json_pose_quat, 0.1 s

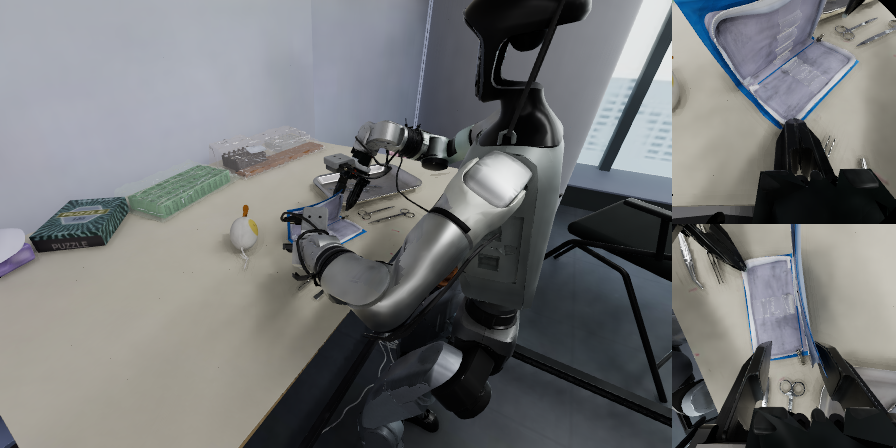R 325 -62 64, 19 45 -87, 91 -42 -2, 46. L 303 83 12, 38 -70 -60, -88 -48 0, 0. Camera -26 552 442, 44 -73 -53, -86 -52 0
{"right": {"position": [0.325, -0.062, 0.064], "rotation": [0.143, -0.817, -0.518, -0.210], "gripper": 0.046}, "left": {"position": [0.303, 0.083, 0.012], "rotation": [0.228, 0.770, -0.456, 0.383], "gripper": 0.000}}

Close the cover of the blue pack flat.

{"right": {"position": [0.303, -0.052, 0.068], "rotation": [0.146, -0.815, -0.517, -0.215]}, "left": {"position": [0.301, 0.085, 0.014], "rotation": [0.230, 0.776, -0.451, 0.375]}}
